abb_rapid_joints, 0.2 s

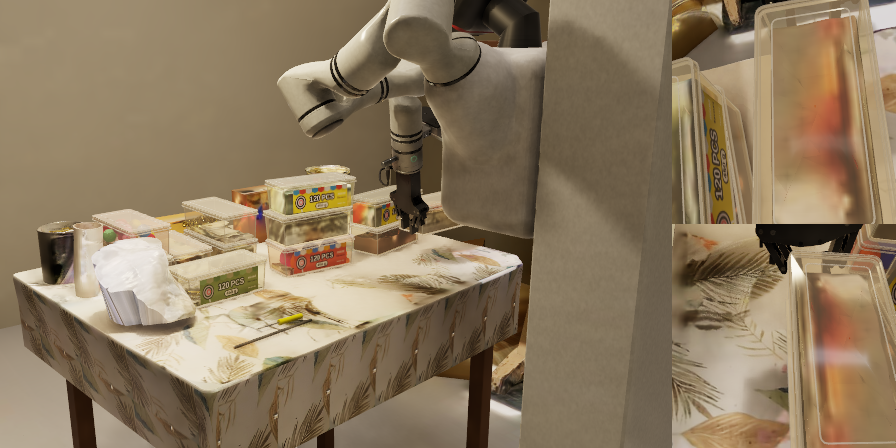R joints 4 82 -84 -103 -102 -91 107, 265 -269 96, 16 41 -90, 99 -11 12, 30. L joints -67 -114 130 95 134 83 -173, 273 -89 86, 20 -32 -93, -96 11 -25, 20. Camera -598 973 451, 69 -68 -26, -70 -71 0
T_ROB_R: MoveAbsJ [3.8,81.7,-83.7,-103.1,-102.4,-91.4,106.8], vmax, fine, tool0;
T_ROB_R: g_MoveTo 30.4;
T_ROB_L: MoveAbsJ [-67.0,-114.3,130.1,94.7,134.5,83.1,-172.7], vmax, fine, tool0;
T_ROB_L: g_MoveTo 20.1;

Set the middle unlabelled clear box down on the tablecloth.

T_ROB_R: MoveAbsJ [1.9,85.6,-86.4,-101.3,-105.4,-88.1,103.6], vmax, fine, tool0;
T_ROB_R: g_MoveTo 30.0;
T_ROB_L: MoveAbsJ [-65.7,-115.0,135.3,92.1,135.7,75.8,-173.7], vmax, fine, tool0;
T_ROB_L: g_MoveTo 19.3;
